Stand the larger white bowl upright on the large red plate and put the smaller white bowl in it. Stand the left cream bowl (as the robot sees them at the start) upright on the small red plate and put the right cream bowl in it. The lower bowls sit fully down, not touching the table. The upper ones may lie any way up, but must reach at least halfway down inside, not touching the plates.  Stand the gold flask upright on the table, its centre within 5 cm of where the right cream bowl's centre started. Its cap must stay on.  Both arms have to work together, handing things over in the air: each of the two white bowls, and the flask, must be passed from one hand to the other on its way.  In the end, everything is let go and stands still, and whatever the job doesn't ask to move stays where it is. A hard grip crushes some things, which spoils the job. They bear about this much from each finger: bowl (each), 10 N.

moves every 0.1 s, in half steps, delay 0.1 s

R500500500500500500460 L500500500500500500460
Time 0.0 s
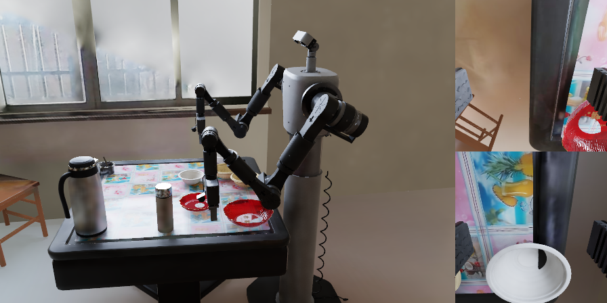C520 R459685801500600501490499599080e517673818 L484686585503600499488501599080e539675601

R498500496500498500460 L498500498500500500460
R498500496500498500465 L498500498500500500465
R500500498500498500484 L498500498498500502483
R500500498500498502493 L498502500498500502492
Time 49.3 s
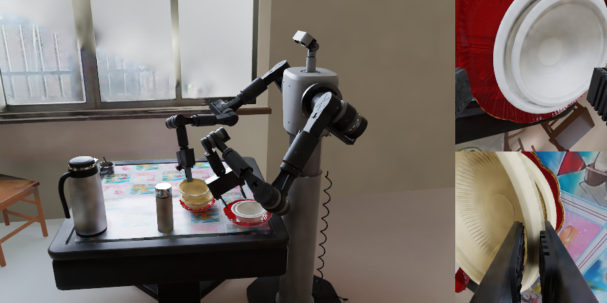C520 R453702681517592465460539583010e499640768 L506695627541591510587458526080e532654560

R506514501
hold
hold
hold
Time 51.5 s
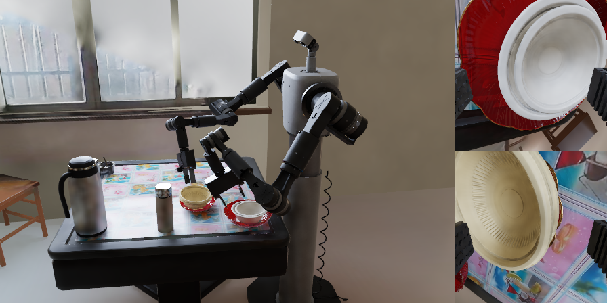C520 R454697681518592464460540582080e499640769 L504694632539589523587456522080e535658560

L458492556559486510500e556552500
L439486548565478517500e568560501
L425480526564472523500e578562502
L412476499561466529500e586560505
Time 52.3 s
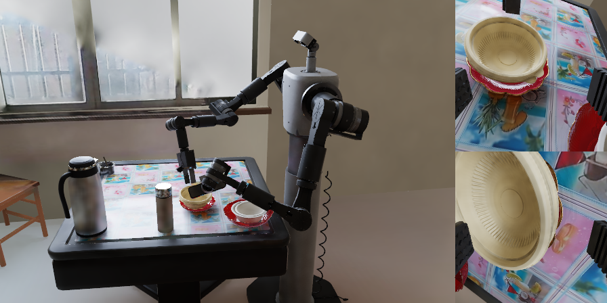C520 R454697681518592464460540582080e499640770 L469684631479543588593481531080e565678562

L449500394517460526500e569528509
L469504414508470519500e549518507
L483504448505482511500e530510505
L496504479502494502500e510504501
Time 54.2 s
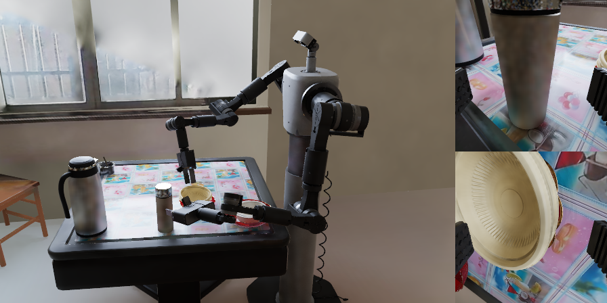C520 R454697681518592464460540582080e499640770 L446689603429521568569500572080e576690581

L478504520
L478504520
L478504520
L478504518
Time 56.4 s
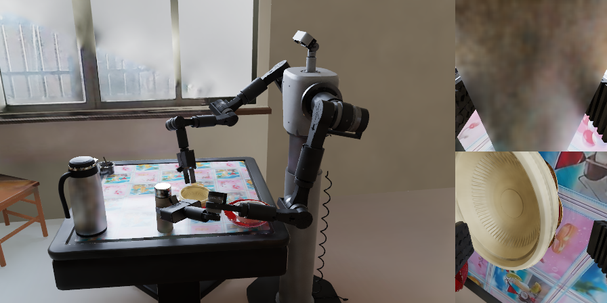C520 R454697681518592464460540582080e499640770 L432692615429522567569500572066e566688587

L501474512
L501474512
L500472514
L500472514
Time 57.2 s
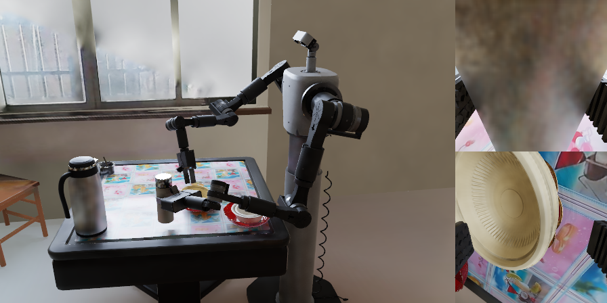C520 R454697681518592464460540582080e498640770 L433684618429522567569500572066e565688589

hold
R496492502498498504500e499502506
R483472512493488509500e494504517
R467448529488476519500e489504531
R455424541485470527500e485506547
R450410557484464535500e484506555
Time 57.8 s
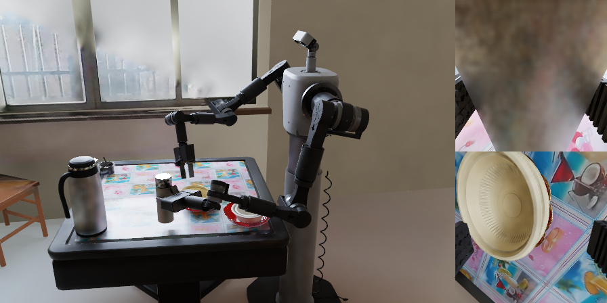C520 R448687686513591460442539571080e497641776 L433684618429522567569500572066e565688589

R448400571486458541500e483506565
R453398579487458543500e483502569
R463400583491458545500e485502569
R471412581495462544500e489502561
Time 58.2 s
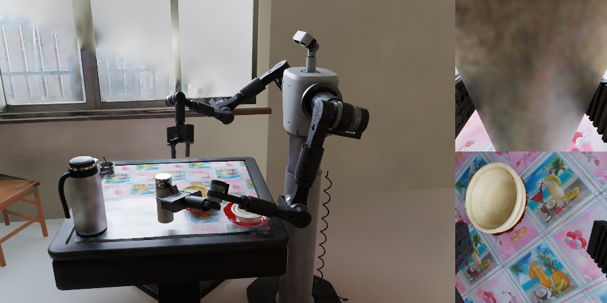C520 R439665701499588453412521542080e494642788 L433684618429522567569500572066e565688589

R480424570498468538500e492500553
R488444557501476528500e494498542
R494466536502486518500e497498526
R497488514499496506500e499500510
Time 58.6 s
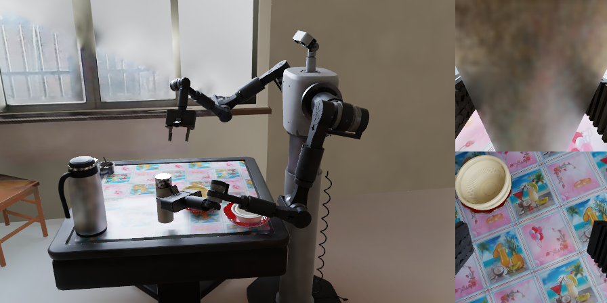C520 R437653713489587452403501525080e492642797 L433684618429522567569500572066e565688589

R498498504
hold
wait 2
L492502539502506498490e485496508
L477506640506524497490e450486537
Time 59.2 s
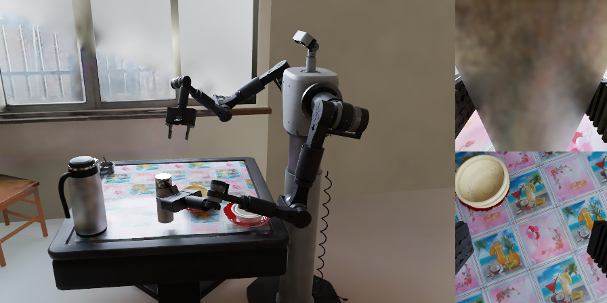C520 R437653713488587452403501524080e492642798 L432684621430521569570500571066e561687592

L473502755506544499490e412470571
L487488828504554500490e389452593
L498484703502534500490e433466559
L517474697500534502490e435458561
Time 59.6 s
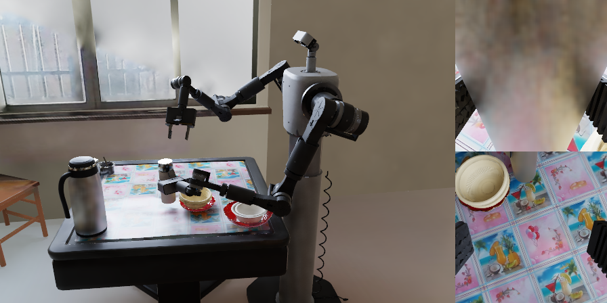C520 R437653713488587452403501524080e492642798 L430683674456519588589496546066e547680604

L534480725496540504490e428448571
L538472687495534506490e443454560
L514486574498512504490e475480525
L502496514
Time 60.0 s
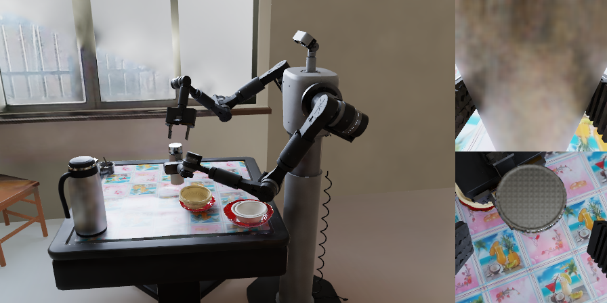C520 R437653713488587452403501524080e492642798 L435680707473520594596500528066e537674614

hold
hold
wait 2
L502490504
L503478510
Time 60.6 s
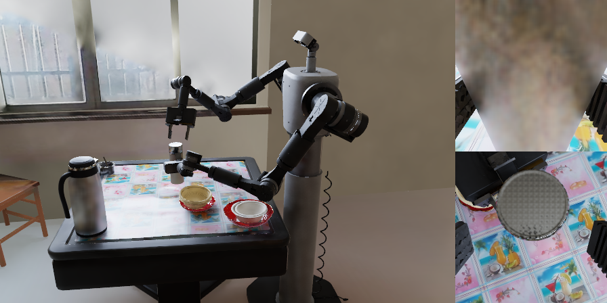C520 R437653713488587452403501524080e492642798 L435680706473521594596500528066e536673614

L503474512e487492474
L505474513e484490466
L503478506
L503476508
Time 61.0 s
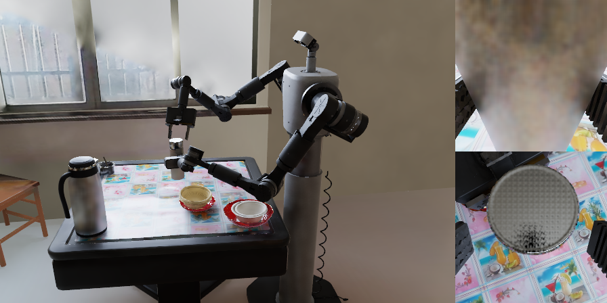C520 R437653713488587452403501524080e492642798 L435675708473521594596500528066e535672610

L503482508
L503482508e485488474
L503476510e481484470
L503478506
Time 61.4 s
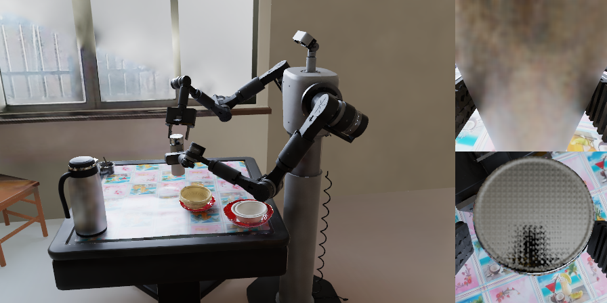C520 R437653713488587452403501524080e492642798 L436670712473521594596500528066e533671608

L503476510
L503474512
L503474512e484484484
L501480510e482484478
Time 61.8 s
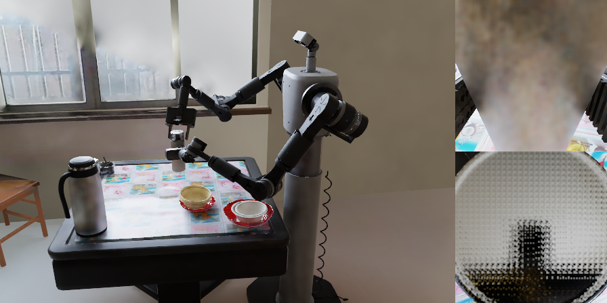C520 R437653713488587452403501524080e492642798 L436665714472520594596499528066e531669606

L502492504
hold
hold
hold
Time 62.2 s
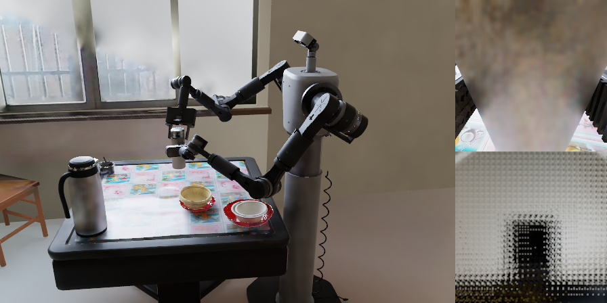C520 R437653713488587452403501524080e492642798 L437664714473521594596500528066e530668605

R502500500500500500476
R502500500500500500476
R498500500500500500490
R500500500500500500491
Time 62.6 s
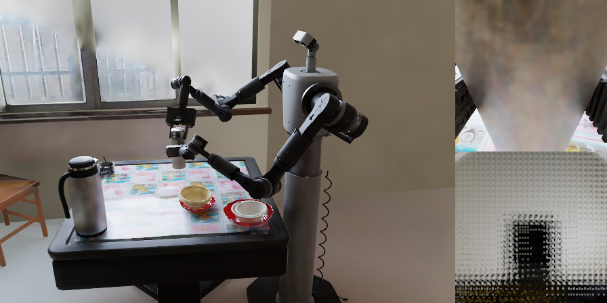C520 R437653713488587451403501524066e492642798 L437664714473521594596500528066e530668605

R502500500500500500491
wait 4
L500500500500500500515
L500500500500500500515
L500500500500500500507
hold
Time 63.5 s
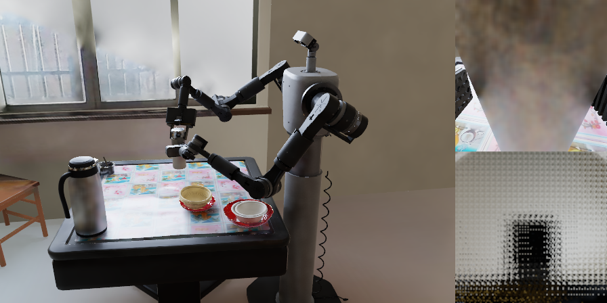C520 R437653713489587452403501524066e492642798 L437664714473521594596500528080e530668604

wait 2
R497492510 L503492490
R494484517 L506486483
R492482521 L505484476
R492480521 L505484476e495494467
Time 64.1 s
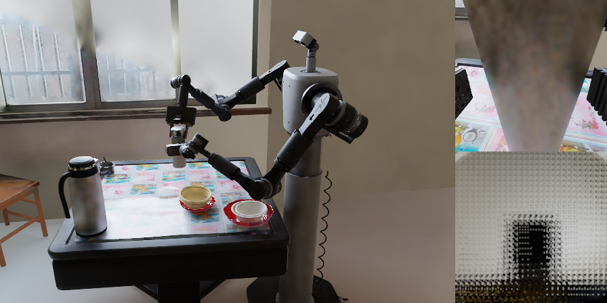C520 R436651716489587452403502524066e491641799 L438661711473520594596500528080e530668602

R492482521 L505484476e495492467
R492484519 L506488479
R495490512 L503494490
R498496504
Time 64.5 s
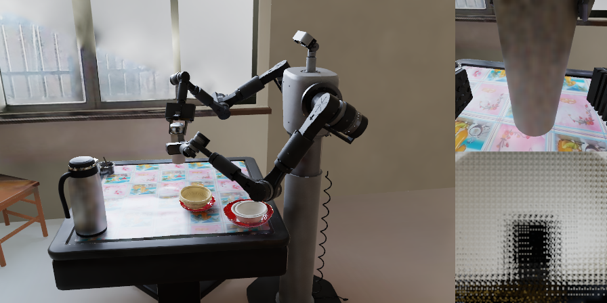C520 R435648720489587452403501524066e490639801 L438658707472520594596500528080e530667597

hold
hold
R513510507500494502490e505510509
R547534527502478502490e516534534
R593568554504458500490e533560564
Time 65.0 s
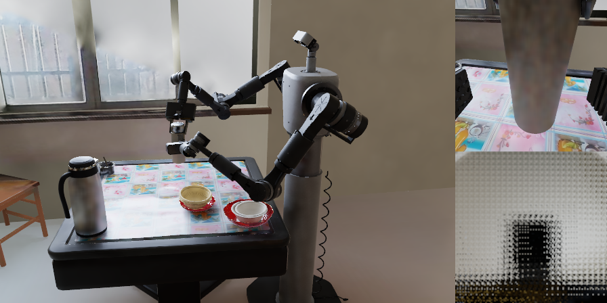C520 R439650722491587451401500516066e493643806 L438658707472520594596500528080e530667597

R635592577504442500490e551578590
R667602592504432500490e569586606
R686600601502428498490e579578609
R679586598500432496490e578564597
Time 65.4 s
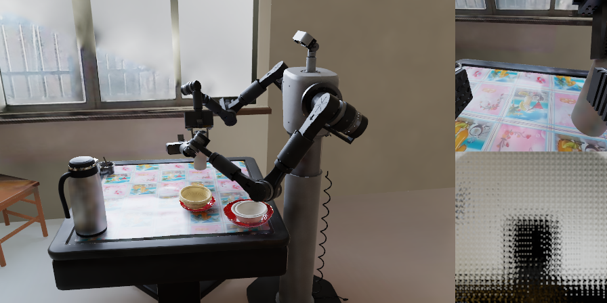C520 R473667738515587453406498466066e503656823 L438658707472520594596500528080e530667597

R650566585501444494490e568546580
R593538554502468496490e541524549
R538516522502490498490e518510522
R510504505
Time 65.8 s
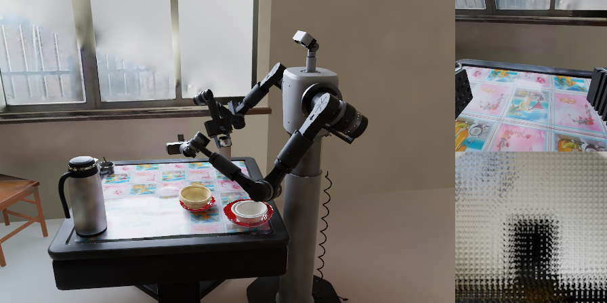C520 R495676750530587460419501442066e513664835 L438658707472520594596500528080e530667597

hold
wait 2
R500514500e508506501
R500538500e520518502
R502542500e522520502
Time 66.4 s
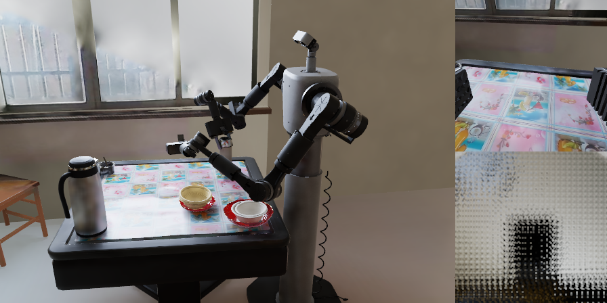C520 R495679750529587460419500441066e515665835 L438658707472520594596500528080e530667597

R504524500e512512501
R502506500
hold
hold
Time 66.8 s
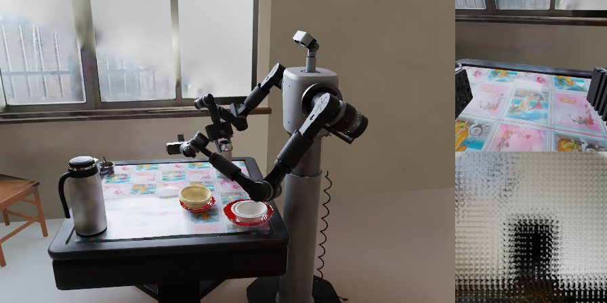C520 R495682750529587460419500442067e517667836 L438658707472520594596500528080e530667597

hold
R502502502500500498515
R502502502500500500515
R500500500500500500506
hold
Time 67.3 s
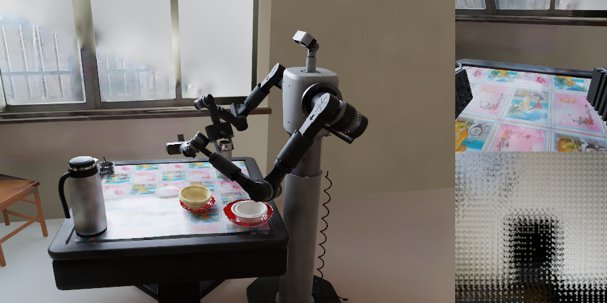C520 R495682750530587460419501442080e517667836 L438658707472520594596500528080e530667597

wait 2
R497490506
R493480509
R489476511
R489474511
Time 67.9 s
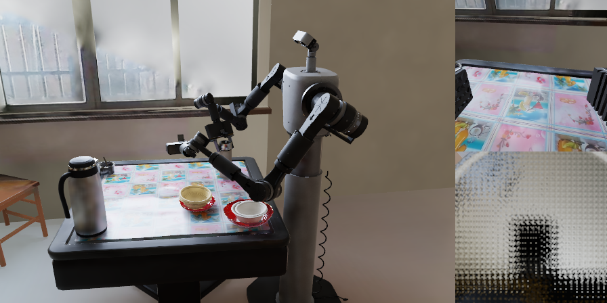C520 R494680752530587460419501441080e515665836 L438658707472520594596500528080e530667597

R489474511
R491474511e482476514
R493482507e486478515
R491482511
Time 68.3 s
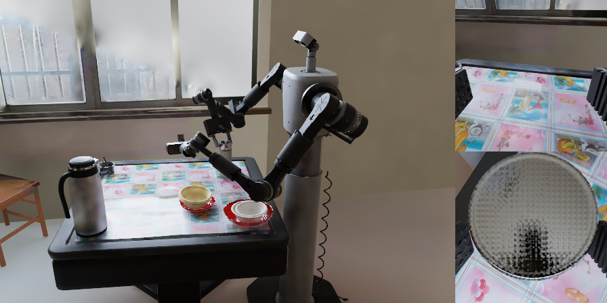C520 R492674754530587460419501442080e513662838 L438658707472520594596500528080e530667597

R491478511
R491476511
R491474511
R489474513
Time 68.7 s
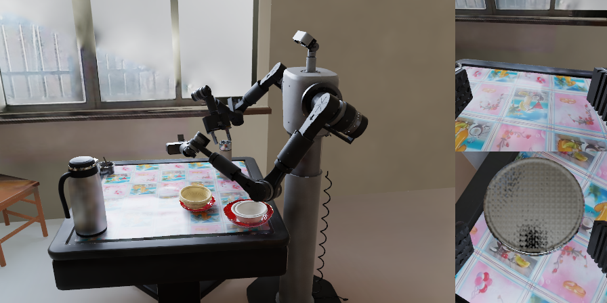C520 R491670756530587460419501441081e510659839 L438658707472520594596500528080e530667597

R489476511
R493482507e489480513
R496492504e493484511
R498500504
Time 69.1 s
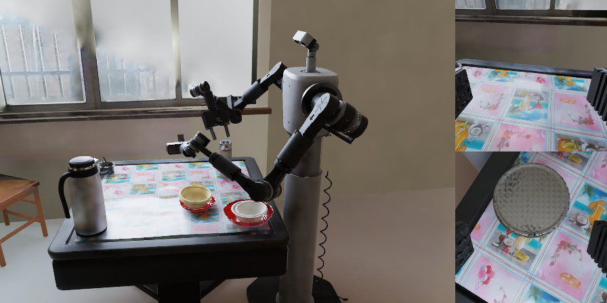C520 R489666758530587460419501442081e509656840 L438658707472520594596500528080e530667597

hold
hold
hold
hold
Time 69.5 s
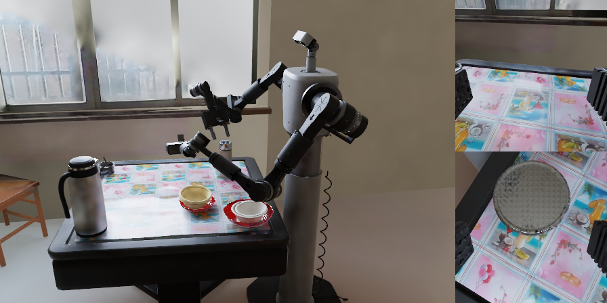C520 R489666758530587460419501442081e508656841 L438658707472520594596500528080e530667597

hold
hold
hold
hold
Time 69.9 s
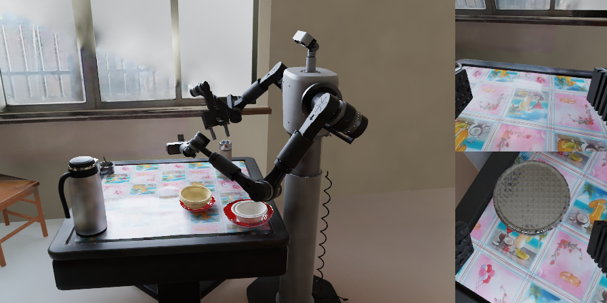C520 R489666758530587460419501442081e508656841 L438658707472520594596500528080e530667597

hold
hold
hold
hold
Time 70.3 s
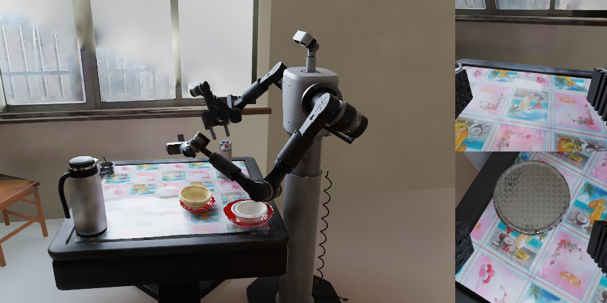C520 R489666758530587460419501442081e508656841 L438658707472520594596500528080e530667597

done
